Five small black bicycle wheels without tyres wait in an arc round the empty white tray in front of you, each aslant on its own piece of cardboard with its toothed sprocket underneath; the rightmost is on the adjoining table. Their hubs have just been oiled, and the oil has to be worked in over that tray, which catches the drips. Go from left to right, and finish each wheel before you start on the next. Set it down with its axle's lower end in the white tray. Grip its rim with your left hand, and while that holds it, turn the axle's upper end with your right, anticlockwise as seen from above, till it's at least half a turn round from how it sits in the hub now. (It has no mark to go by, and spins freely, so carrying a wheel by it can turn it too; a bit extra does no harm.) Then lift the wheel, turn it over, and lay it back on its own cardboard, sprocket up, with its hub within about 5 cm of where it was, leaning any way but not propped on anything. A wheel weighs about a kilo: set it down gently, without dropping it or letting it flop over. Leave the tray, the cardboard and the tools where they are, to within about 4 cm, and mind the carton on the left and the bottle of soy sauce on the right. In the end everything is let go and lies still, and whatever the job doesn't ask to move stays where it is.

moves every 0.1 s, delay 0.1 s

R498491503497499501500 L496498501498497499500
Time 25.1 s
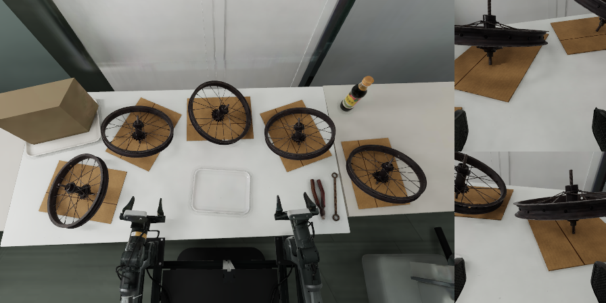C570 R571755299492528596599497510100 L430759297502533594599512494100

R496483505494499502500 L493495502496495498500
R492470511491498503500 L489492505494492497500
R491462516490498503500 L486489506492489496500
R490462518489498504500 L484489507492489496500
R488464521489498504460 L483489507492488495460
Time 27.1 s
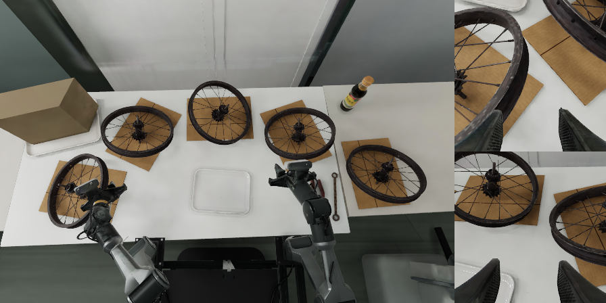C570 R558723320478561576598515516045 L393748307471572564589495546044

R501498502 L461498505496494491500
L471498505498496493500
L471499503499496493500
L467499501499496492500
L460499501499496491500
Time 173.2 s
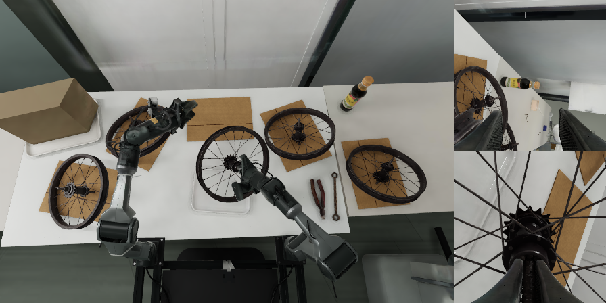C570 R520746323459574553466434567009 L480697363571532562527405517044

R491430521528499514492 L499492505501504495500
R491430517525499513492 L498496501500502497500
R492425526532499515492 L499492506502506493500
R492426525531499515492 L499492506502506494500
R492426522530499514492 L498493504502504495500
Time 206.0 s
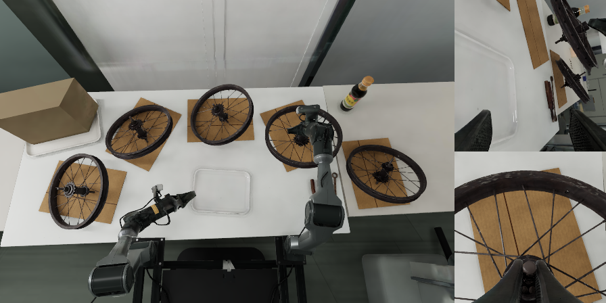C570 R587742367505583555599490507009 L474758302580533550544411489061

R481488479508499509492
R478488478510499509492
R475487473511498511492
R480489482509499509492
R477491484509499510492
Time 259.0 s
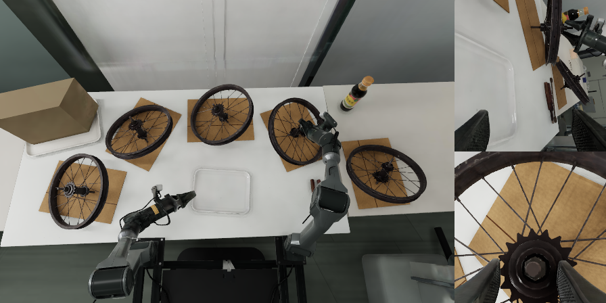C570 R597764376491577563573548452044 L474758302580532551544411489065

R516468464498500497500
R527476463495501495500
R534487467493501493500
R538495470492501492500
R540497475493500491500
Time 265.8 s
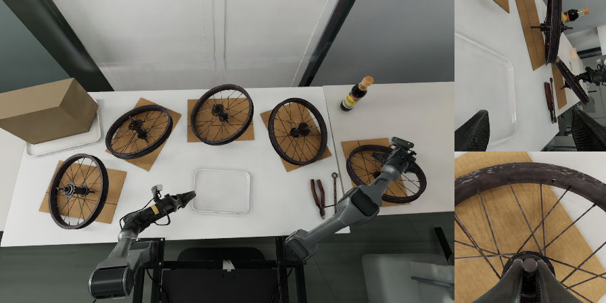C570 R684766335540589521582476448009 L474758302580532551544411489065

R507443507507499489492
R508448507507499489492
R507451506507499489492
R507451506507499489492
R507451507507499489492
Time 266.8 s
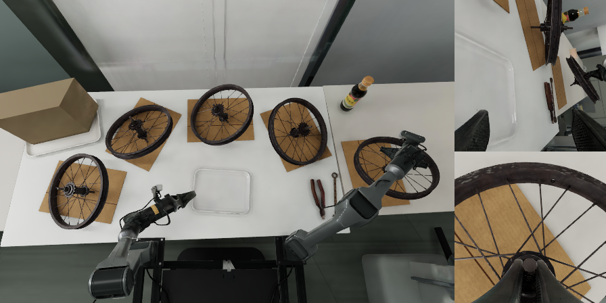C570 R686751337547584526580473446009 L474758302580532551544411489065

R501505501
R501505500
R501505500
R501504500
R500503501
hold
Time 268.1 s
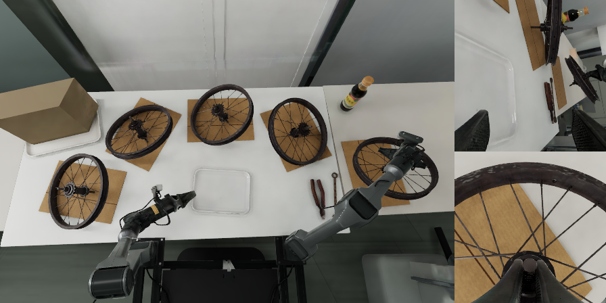C570 R684753337546584527581472448009 L474758302580532551544411489065

R465475508510497499492
R464473509512497499492
R463475509513497499492
R460477508513497500492
R471483506510498500492
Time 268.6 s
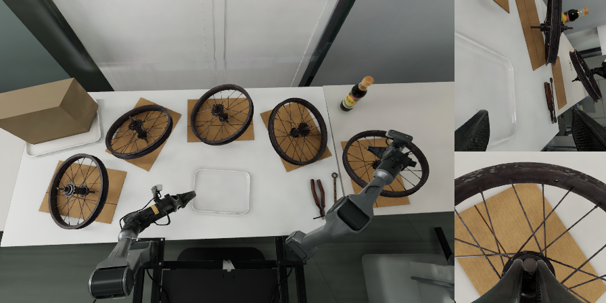C570 R669744338546580538583476450009 L474758302580532551544411489065

R471483506511498501492
R467482507512497500492
R462480506514497500492
R472483506511498500492
R471483508512497500492
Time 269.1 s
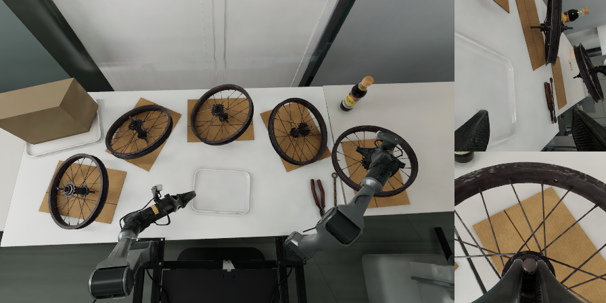C570 R655739338544576548585481451009 L474758302580532551544411489065

R467482508513497500492
R462481506515497500492
R473483506512498500492
R472483507512497501492
R468482508514497501492
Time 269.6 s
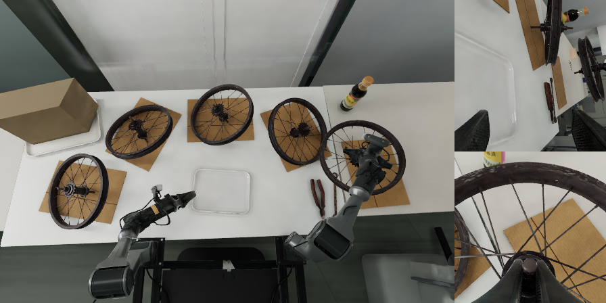C570 R641734338541570558588486455009 L474758302580532551544411489065

R463482507515496500492
R473484507512498501492
R472484508513497502492
R469483508514497502492
R463482507515496502492
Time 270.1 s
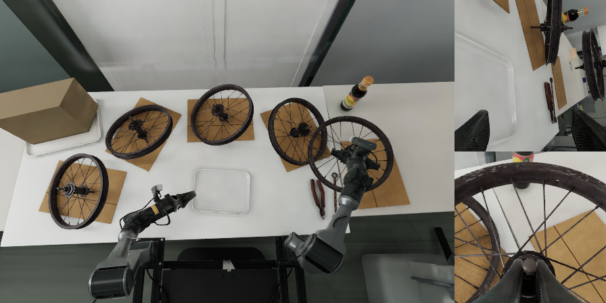C570 R628731338537564568591491460009 L474758302580532551544411489065

R474484508513498502492
R473484508513497503492
R470483508514497504492
R463482507516496504492
R474483507513497504492
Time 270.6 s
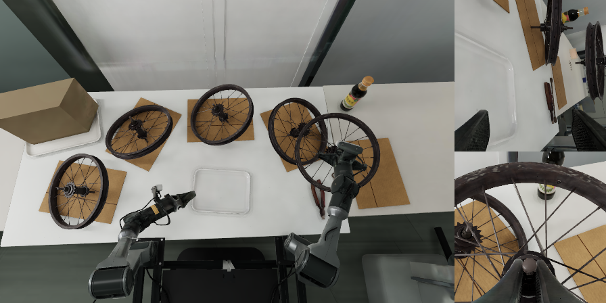C570 R613728337530557577594494467009 L474758302580532551544411489065

R473483507513497506492
R470483507514496506492
R463482506515494506492
R474484506513497506492
R473483505512496507492
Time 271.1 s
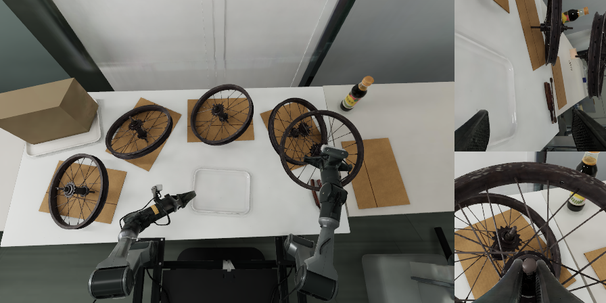C570 R598726337519550585598501478009 L474758302580532551544411489065

R470483504512496507492
R464482504513494508492
R474483505512496508492
R474484503511496508492
R471483501511494508492
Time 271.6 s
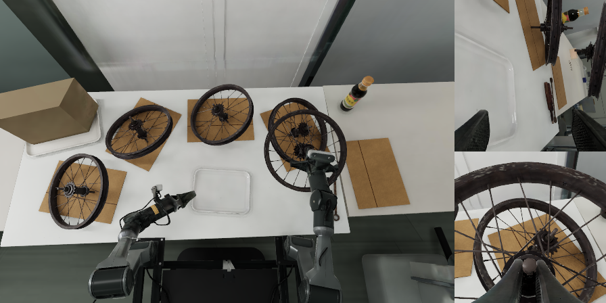C570 R584725335507545589599507489009 L474758302580532551544411489065

R464482500512493509492
R475483502510496509492
R474484501510495510492
R471485499509494509492
R464485496510491510492
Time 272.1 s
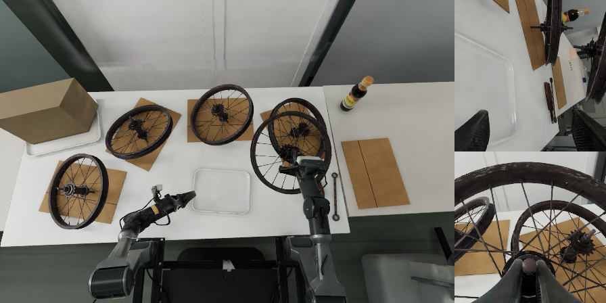C570 R571724332493540592599513502009 L474758302580532551544411489065

R475485499508495510492
R476487498507495510492
R472488496507494511492
R466489493507491512492
R462493491505490512492
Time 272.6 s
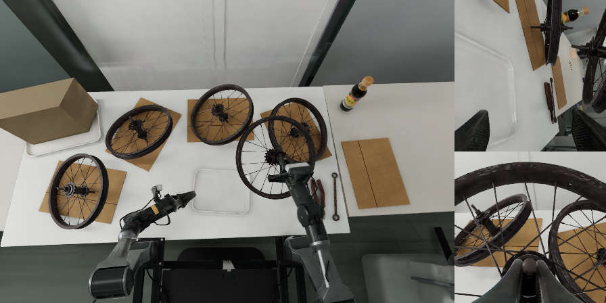C570 R557725327477536590597517518009 L474758302580532551544411489065

R463496490503490512492
R464498490502490512492
R466502491500491512492
R467505493499492512492
R467508494498493511492
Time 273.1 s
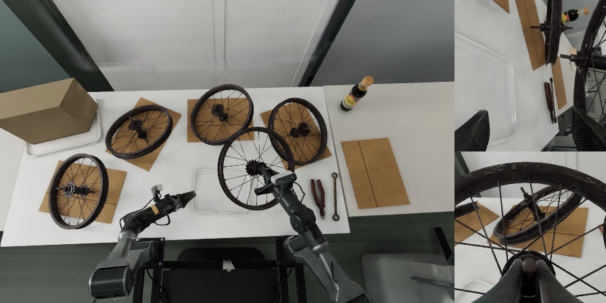C570 R542730319458536583591522536009 L474758302580532551544411489065

R479502500499497510492
R481507503497499508492
R480514504496500507492
R477519503495499507492
R482515504495501507492
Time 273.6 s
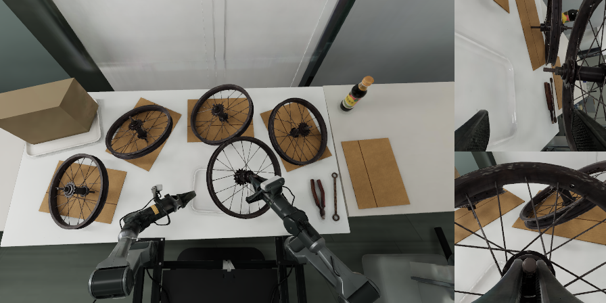C570 R531738313446538575584527547009 L474758302580532551544411489065

R487514505495503506492
R490512507496504505492
R491510509497504504492
R493508509498504503492
R495507509498504503492
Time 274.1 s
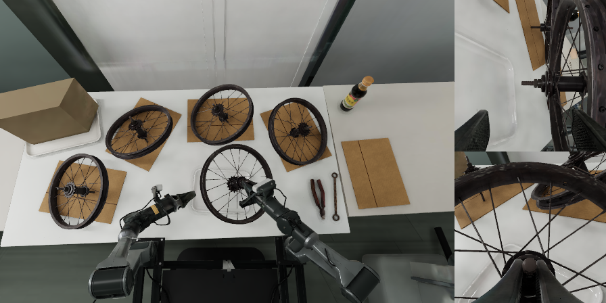C570 R525746311443543570582530549009 L474758302580532551544411489065

R496505508498505504492
R497504508498505504492
R497504508498505504492
R497505508498505503492
R498506508499504503492
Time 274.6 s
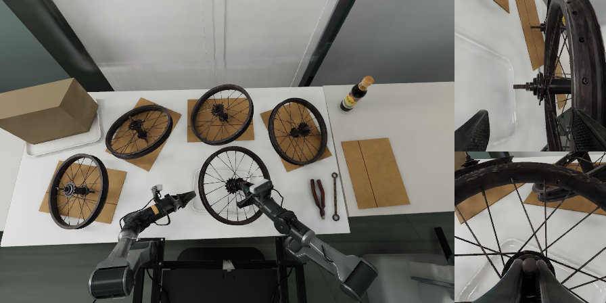C570 R523749310443545568582530549009 L474758302580532551544411489065

R499505508499505503492
R499502508499505504492
R500499509499505503492
R500497509499505504492
R500497509500504503492
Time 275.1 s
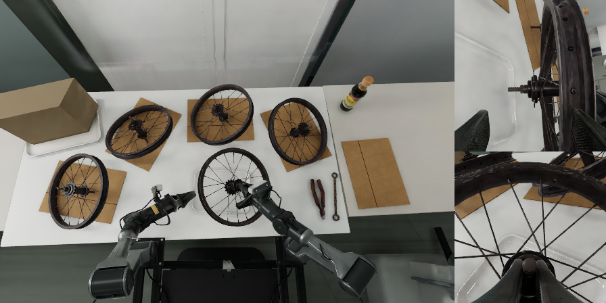C570 R522752309443547568582530548009 L474758302580532551544411489065

R500497509500504504492
R500496508500504503492
R500495506501503502492
R500495504
R500496503
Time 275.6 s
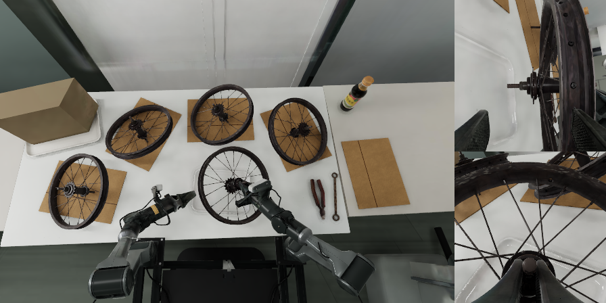C570 R522752311444546569583532545009 L474758302580532551544411489065

R499498501
hold
hold
hold
R500504499
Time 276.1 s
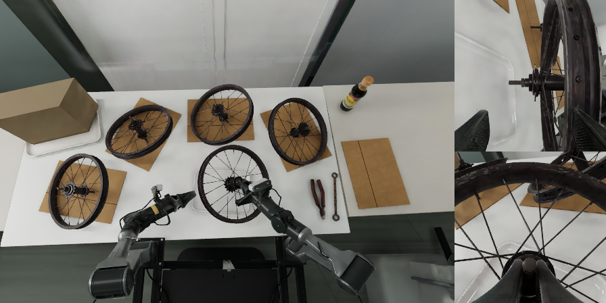C570 R522751312445545570583533545009 L474758302580532551544411489065

R500508499
R499518499
R500527499
R501524497
R501523496
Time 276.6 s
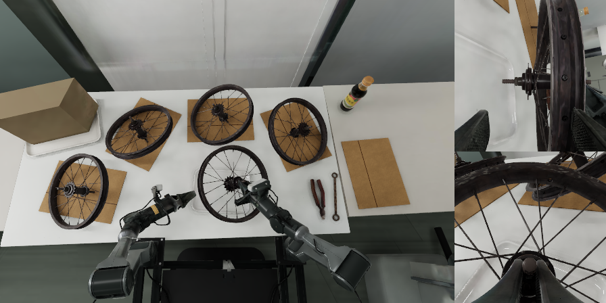C570 R522754313445544571583532545009 L474758302580532551544411489065

R500520497500499500492
R500517498
R501512498
R502510498
R502510497
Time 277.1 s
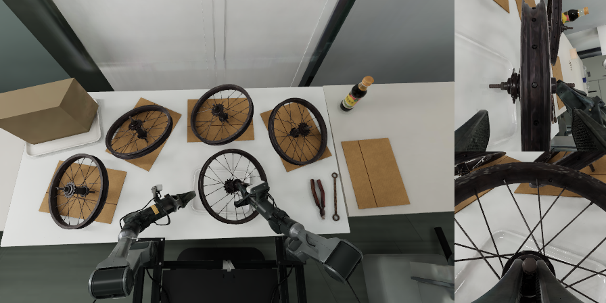C570 R522762312445546570583532545009 L474758302580532551544411489065

R502511497
R503511497
R504511496499499500492
R505511495498499499492
R505509495
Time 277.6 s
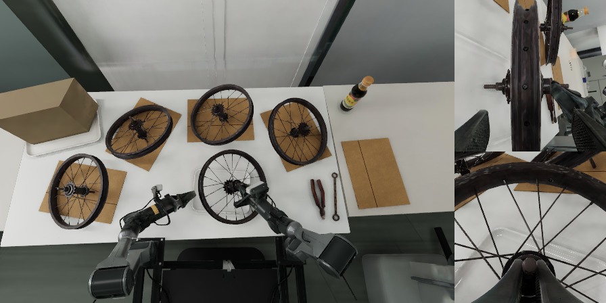C570 R521765312444546569583532545009 L474758302580532551544411489065

R506507496
R506507496
R506507496
R506507496
R506507496
R505507497
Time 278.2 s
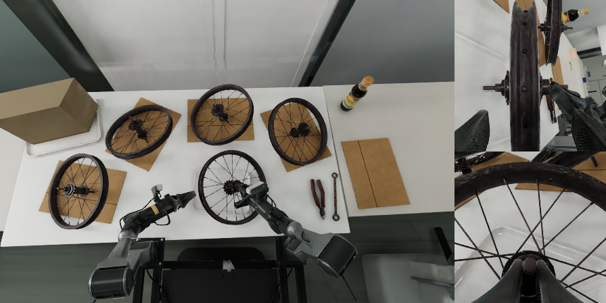C570 R522765312444545569583533546009 L474758302580532551544411489065

R504506497
R503506497
R503506498
R503505498
R502505498
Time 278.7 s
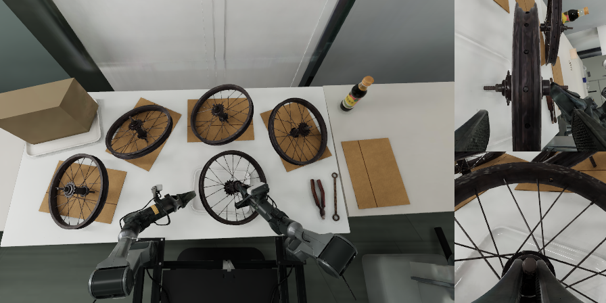C570 R522765312444545570583533546009 L474758302580532551544411489065

R502505498
R502504498
R502504498
R502504498
R501504498
R501504499
R501504499
R501503499
R501503499
R501503499
R501503499
R501503499
R501503499
R501503499
R501503499
R501502499
R501502499
R501502499
R501502499
R501502499
R501502499
R501502499
R501502499500500499536
R501502500500500499536
R500503499499500499526
R500504499498501500506
R500504499
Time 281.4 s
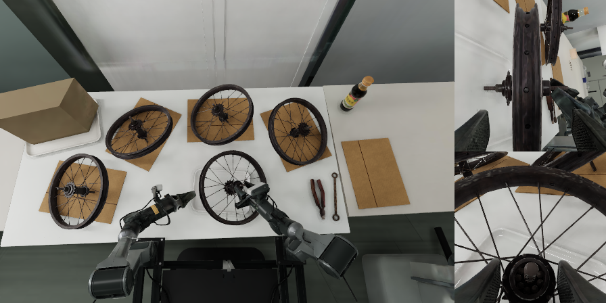C570 R522765312444544570583532546044 L474758302580532551544411489065

R500504498
R499504498
R504496496
R509489494
R516479489496501501500
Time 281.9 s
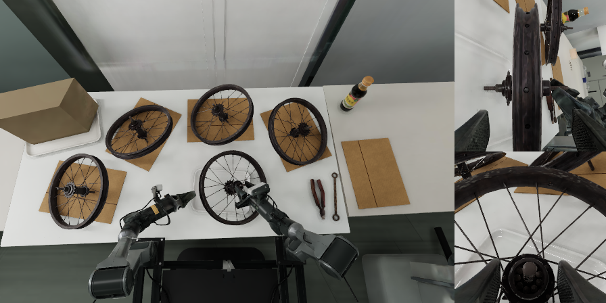C570 R523764311444544570583533545044 L474758302580532551544411489065

R522474487493504502500
R519479490488507505500
R515485495484509508500
R510492499482511511500
R508494500481512511500
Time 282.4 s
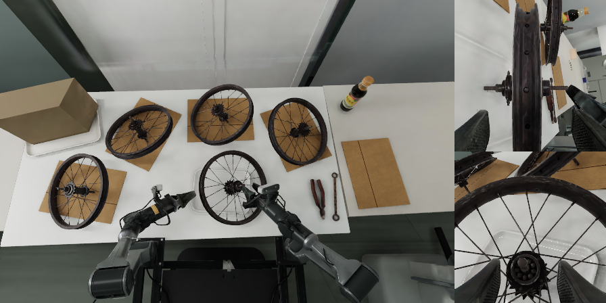C570 R530756308447550569584543533044 L474758302580532551544411489065

R506495501481513512500
R505496501481514512500
R504497502482514511500
R504497502482514510500
R504498503482514509500
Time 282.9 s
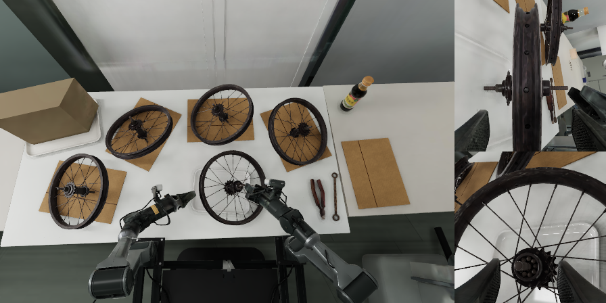C570 R532755309451559564579562504044 L474758302580532551544411489065

R504500503482514509500
R504501503482515508500
R504502502481515508500
R503501502480516508500
R503501502481515507500
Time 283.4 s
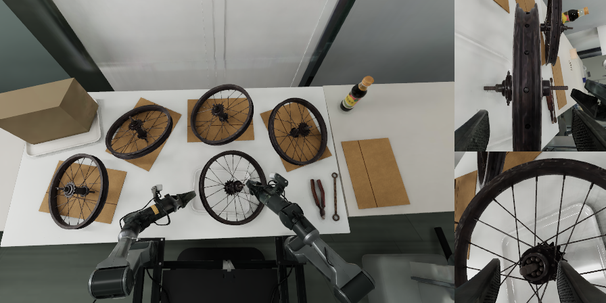C570 R534754310455568558567568472044 L474758302580532551544411489065

R502501502481515508500
R503502502481515507500
R502502501481516508500
R500502500480516508500
R500501500480517508500
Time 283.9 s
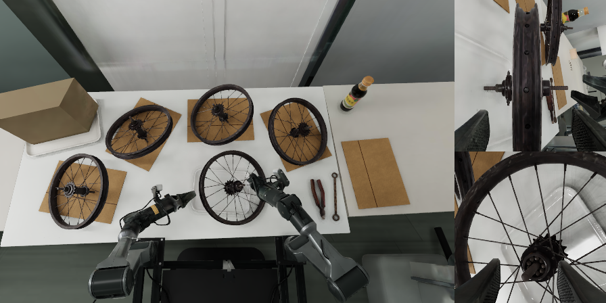C570 R534755311459577550554564446044 L474758302580532551544411489065

R499500500480517508500
R499500499481517508500
R499500498481517508500
R498500498480517507500
R498499498480517507500
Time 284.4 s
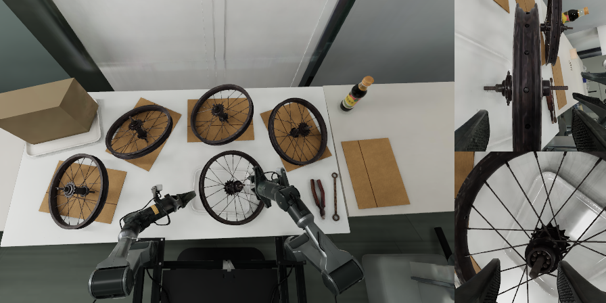C570 R534754311461584538530550419044 L474758302580532551544411489065

R498499497480517507500
R498499497480517507500
R497499496480517507500
R497499496480518507500
R497498496480518507500
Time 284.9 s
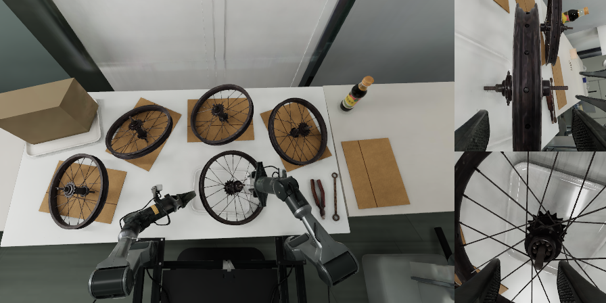C570 R532754311461588525506530405044 L474758302580532551544411489065

R497498496479518507500
R497498496481516506500
R497498496482514505500
R498498496486511503500
R499498496489508503500
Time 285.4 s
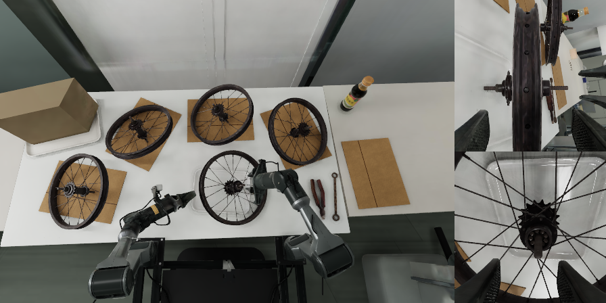C570 R531753310458590515483508402044 L474758302580532551544411489065

R500499496493505502500
R500500497495503501500
R500500498496502500500
R500500498497501500500
R501500498497501500500
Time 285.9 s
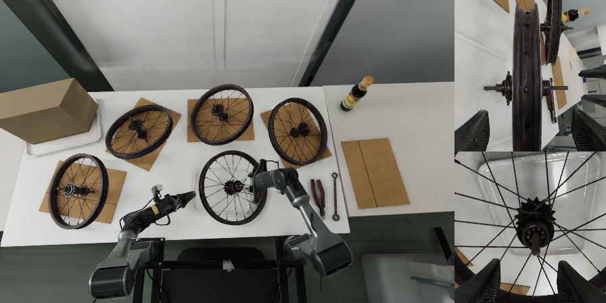C570 R530752310458590512478502403044 L474758302580532551544411489065

R501500498
hold
hold
hold
hold
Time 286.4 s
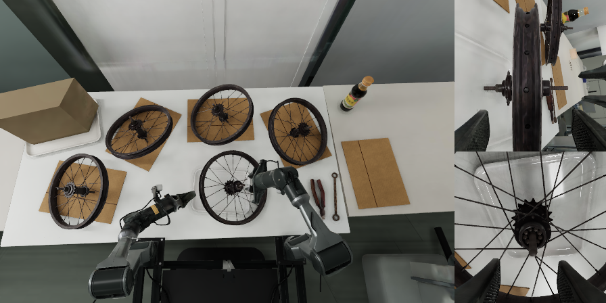C570 R531752309458590510477500403044 L474758302580532551544411489065

R494510500 L504502501
R489519501 L508505503
R485528501500500501500 L513507506
R484531502 L515509507
R486529502 L514509508
R491519502 L508506506
